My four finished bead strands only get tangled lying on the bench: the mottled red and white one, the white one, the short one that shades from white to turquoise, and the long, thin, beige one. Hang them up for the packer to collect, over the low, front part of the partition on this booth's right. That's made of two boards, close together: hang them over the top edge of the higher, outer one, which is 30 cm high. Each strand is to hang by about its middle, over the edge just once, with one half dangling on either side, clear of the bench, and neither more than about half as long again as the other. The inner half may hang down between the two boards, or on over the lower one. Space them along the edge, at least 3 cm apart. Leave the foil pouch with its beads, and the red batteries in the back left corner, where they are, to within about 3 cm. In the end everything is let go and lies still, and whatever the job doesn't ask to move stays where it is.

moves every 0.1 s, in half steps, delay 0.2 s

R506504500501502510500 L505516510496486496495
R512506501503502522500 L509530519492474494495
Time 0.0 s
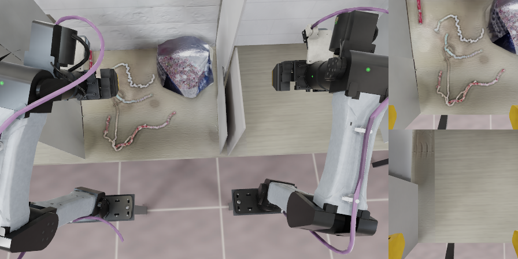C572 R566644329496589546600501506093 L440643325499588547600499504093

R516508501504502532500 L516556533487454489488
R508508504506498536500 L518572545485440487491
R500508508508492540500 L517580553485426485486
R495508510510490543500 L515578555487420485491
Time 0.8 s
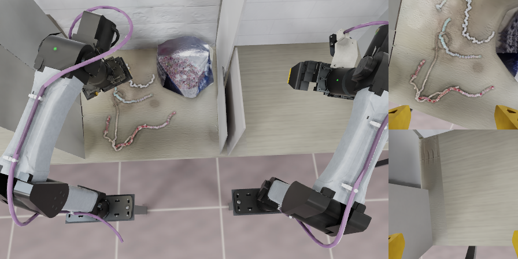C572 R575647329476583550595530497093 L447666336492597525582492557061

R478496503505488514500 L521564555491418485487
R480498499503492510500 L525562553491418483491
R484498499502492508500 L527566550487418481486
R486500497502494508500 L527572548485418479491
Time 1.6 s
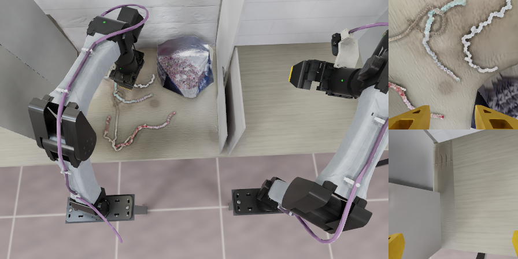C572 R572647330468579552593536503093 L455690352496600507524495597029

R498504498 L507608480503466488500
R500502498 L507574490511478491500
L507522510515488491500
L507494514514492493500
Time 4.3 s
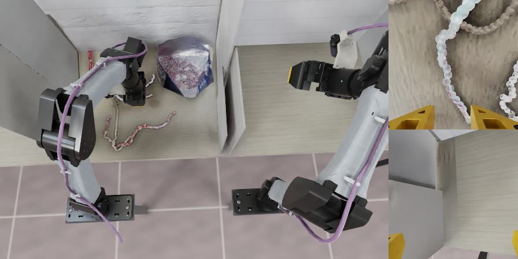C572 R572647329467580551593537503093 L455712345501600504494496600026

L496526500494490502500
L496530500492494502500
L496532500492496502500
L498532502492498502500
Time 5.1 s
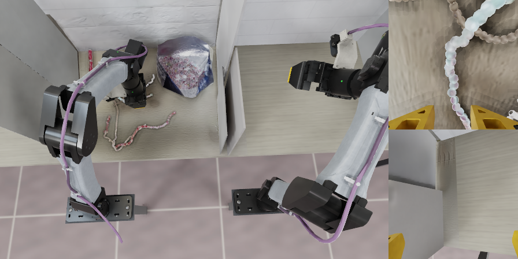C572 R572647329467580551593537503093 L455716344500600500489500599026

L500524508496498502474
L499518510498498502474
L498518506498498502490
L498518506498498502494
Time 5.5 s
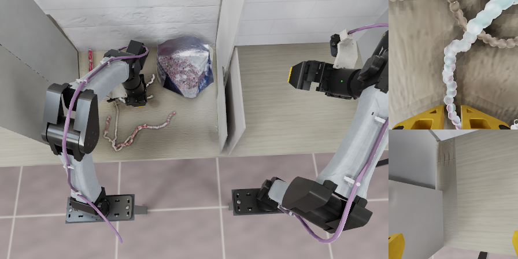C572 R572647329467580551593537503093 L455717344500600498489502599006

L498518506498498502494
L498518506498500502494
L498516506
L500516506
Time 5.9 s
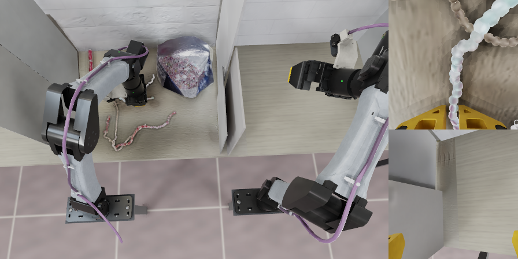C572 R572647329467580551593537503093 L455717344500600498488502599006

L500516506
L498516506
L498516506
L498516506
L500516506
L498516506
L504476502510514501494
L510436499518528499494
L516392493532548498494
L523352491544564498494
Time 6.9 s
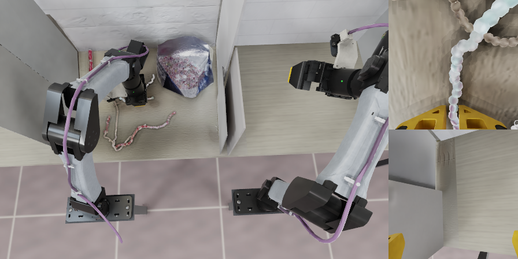C572 R572647329467580551593537503093 L455717344500600498490502599006

L533334490552582503494
L535342488552594509494
L531370480547600521494
L525388477543602528494
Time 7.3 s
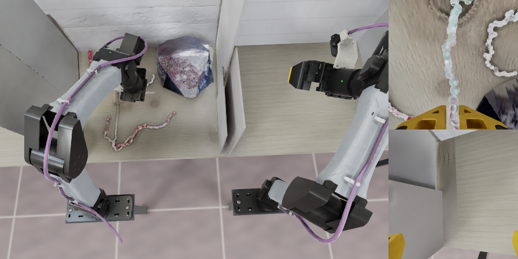C572 R572647329467580551593537503093 L461691343508597523527476593006

L527398479542604532494
L527398481544606534494
L531394488548606535494
L532386492552606533494
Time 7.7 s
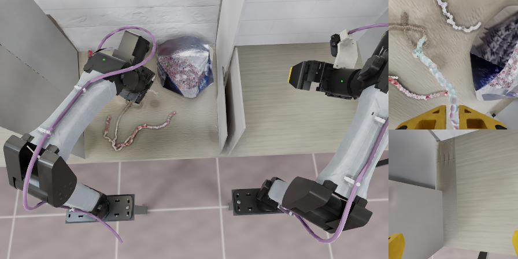C572 R572647329467580551593537503093 L466681339511594531565469569006

L534382498553602529494
L534382500553596527494
L528396502547580521494
L524412499539564516494
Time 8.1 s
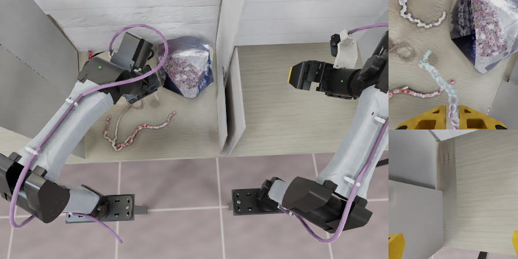C572 R572647329467580551593537503093 L471670337517590540593471525006

L516432499532544510494
L514442501526528503494
L512448501522518497494
L512448503520514495494
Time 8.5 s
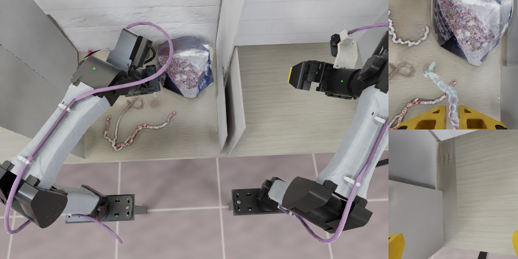C572 R572647329467580551593537503093 L473665337519588543598478500006

L512450503520510495494
L512448503518510493494
L510452505518508493494
L508464506514504495495
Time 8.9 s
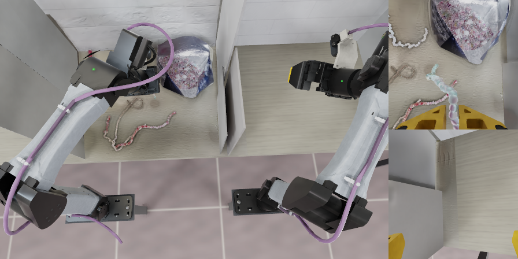C572 R572647329467580551593537503093 L473662336521586546598478496006

L508484508508502496494
L507496510
L505500510
L504502508
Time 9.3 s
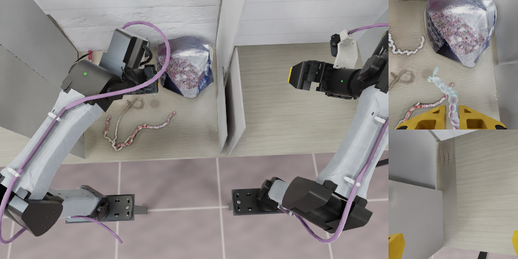C572 R572647329467580551593537503093 L474658336523584549597477493006

L504504506
L502506504
L502506502
L500508502
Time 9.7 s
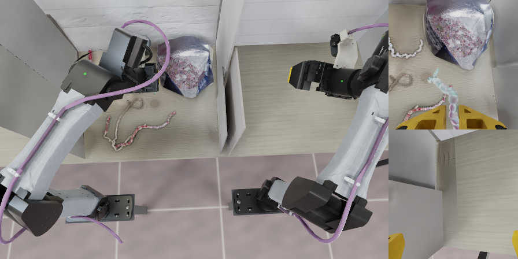C572 R572647329467580551593537503093 L474658337524583550597477493006

L500508502
L500508502
L500508502
L500504500
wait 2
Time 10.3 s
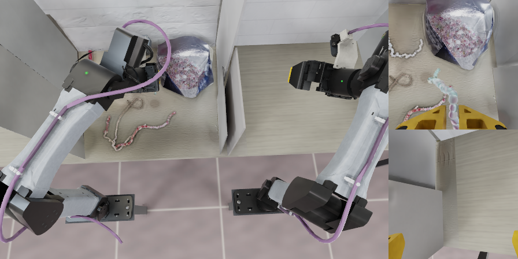C572 R572647329467580551593537503093 L474659337524584550597477493006

hold
L508484496510514507495
L516466495519528515495
L529440492535550526495
L535418490548564535495
L533406490556572541495
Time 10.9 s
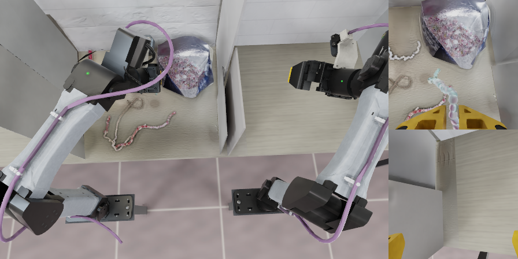C572 R572647329467580551593537503093 L479655336527581551596483476006

L529396492562574543495
L527388491568574546495
L527386491570574546495
L531390490571574548495
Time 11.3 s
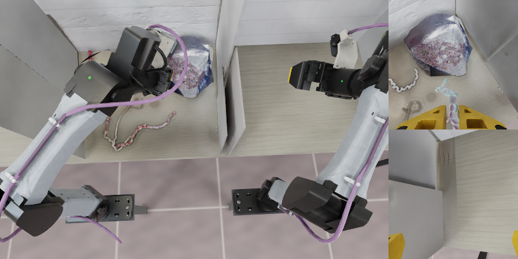C572 R572647329467580551593537503093 L486645335534574558583506444006

L532392492571572548495
L536396494573570550495
L538398496573568552495
L546408501573566554495
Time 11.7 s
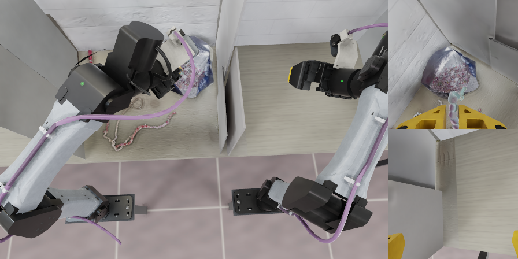C572 R572647329467580551593537503093 L494628333545561565547545424006

L552420505573562556495
L566432510575560558495
L576436510577558558495
L593436513577554548495
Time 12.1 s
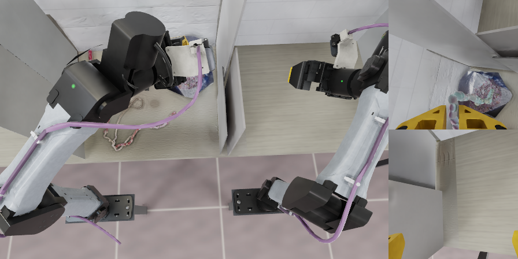C572 R572647329467580551593537503093 L504615332555551567507577436006

L607438514574548540495
L615454516563536523495
L619464521551524511495
L595478519538512502495
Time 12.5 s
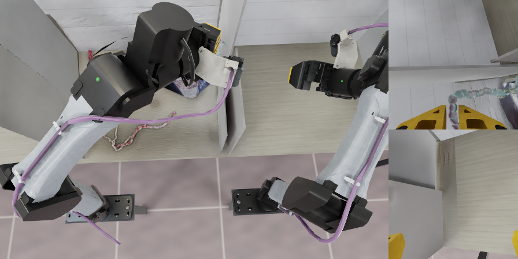C572 R572647329467580551593537503093 L520609332564541565480591462006

L573476520528504496495
L537474516520498493495
L513468513514496493495
L499472510512494493495
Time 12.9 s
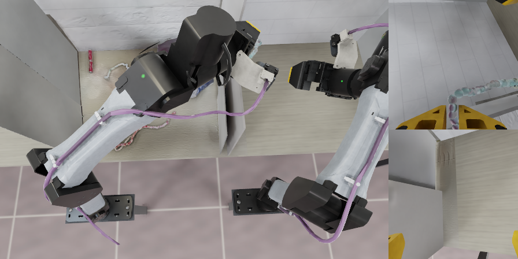C572 R572647329467580551593537503093 L534610334569535564475594475006

L497478510508494494495
L499488510506494496495
L498490508506496498495
L498492506506496498495
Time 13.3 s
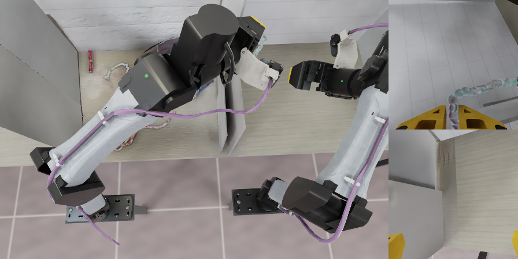C572 R572647329467580551593537503093 L534607334569531565478595478006

L500496504
hold
L500504500
L500508498
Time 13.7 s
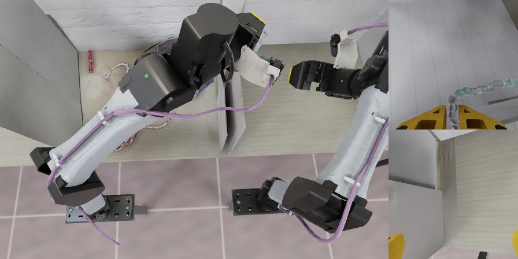C572 R572647329467580551593537503093 L534605335568528568480596480006

L500508498
L500508498
hold
hold
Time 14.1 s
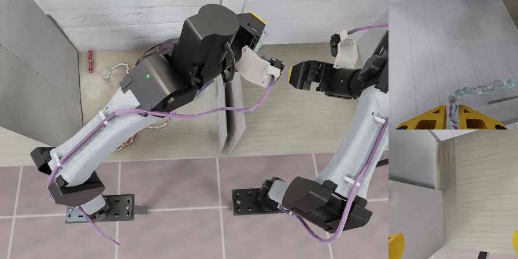C572 R572647329467580551593537503093 L534606336568529567479596480006

L498496498
L498496498
L498496498
L498496498
L498496498
L498496498
L498496498
L498496498
L498496498
L498496498
L498496498
L498496498
L498496498
L498496498
L498496498
L498496498
L498496498
L498496498
L498496498
L498496498
L498496498
hold
L498496498
hold
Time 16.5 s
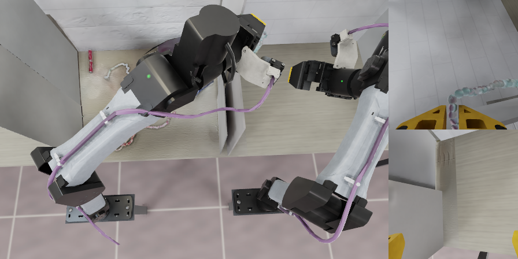C572 R572647329467580551593537503093 L534607336568529567479596480006

hold
hold
hold
hold
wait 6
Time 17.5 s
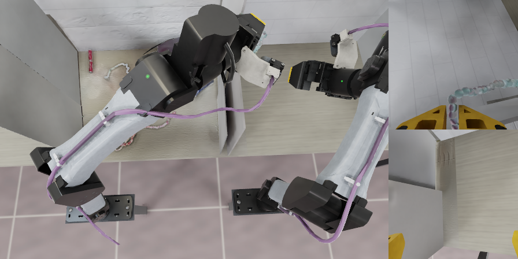C572 R572647329467580551593537503093 L534606335568529567479596480006

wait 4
L497534510492488506495
L495566518483478511495
L492606528475464519495
L490640540469452524495
L486660545463450524495
L483676549459450524495
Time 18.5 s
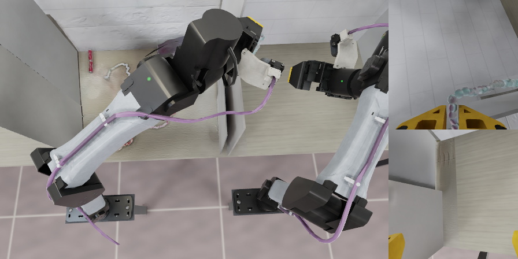C572 R572647329467580551593537503093 L532611336558536573479593470006

L468662540457454512495
L452640529456458498495
L445620519455456480495
L431586514456452462495
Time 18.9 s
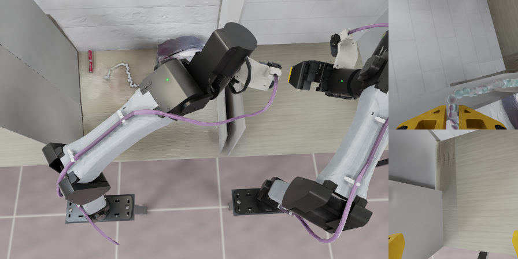C572 R572647329467580551593537503093 L530629338545551573481586452006

L435558510461448448495
L450550507463446438495
L473554509467452440495
L489564511467456444495
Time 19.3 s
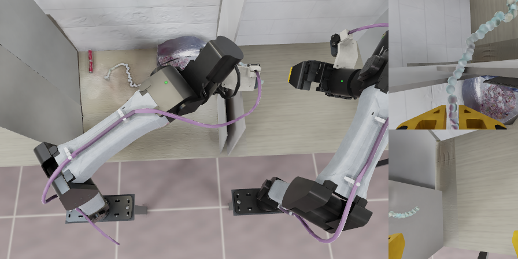C572 R572647329467580551593537503093 L519641339536559572508575434006

L501548514476468461495
L503530514485480473495
L503514514493488484518
L501516512497492490518
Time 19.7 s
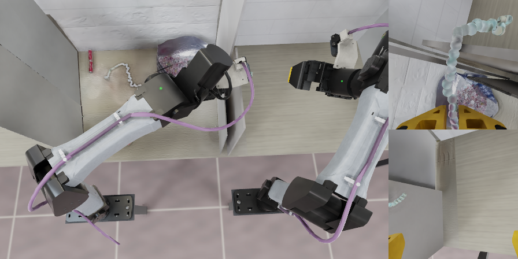C572 R572647329467580551593537503093 L517647339537561570533562429007

L497520512496494494514
L497520512496496496500
L497516510
L500508506
